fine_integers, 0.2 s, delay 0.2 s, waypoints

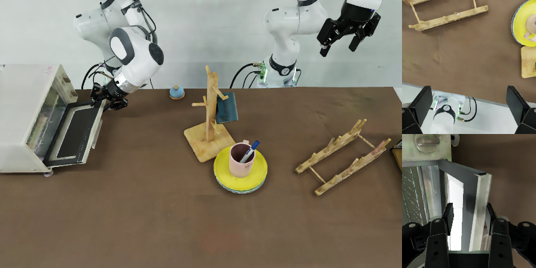R 346 -396 99, 0 -73 -69, -1 69 -72, 43. L 437 361 403, 0 0 -100, 25 -97 0, 87. Camera 1066 -35 892, -59 2 -81, 3 100 1
34613,-39582,9856,202,-28860,12391,4280,43673,36128,40250,31138,3895,32,8707

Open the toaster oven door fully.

35841,-37904,6585,-360,-28056,13880,4255,43678,36152,40280,31094,3989,79,8688
